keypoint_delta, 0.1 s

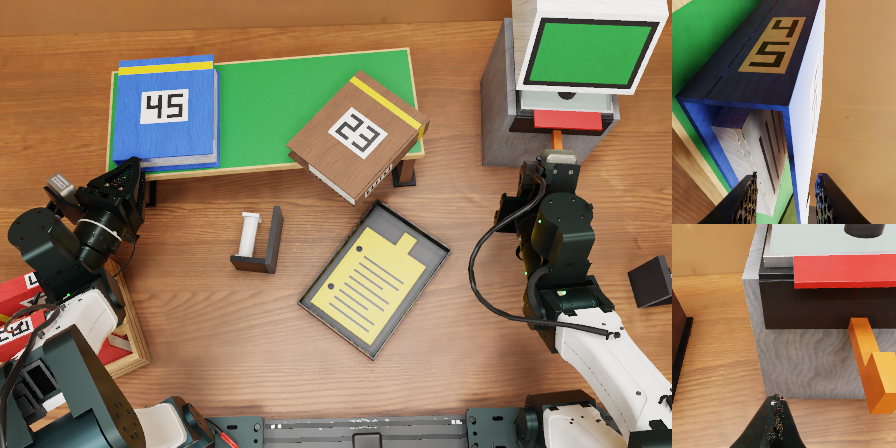R 260 769 348, 5 40 92, 100 0 -5, 0. L -312 759 353, 28 23 93, 7 -97 22, 28. Camera 931, -2 94 33, 100 2 0

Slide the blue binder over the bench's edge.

R500500500500500500500500500 L507518514493482503499491505
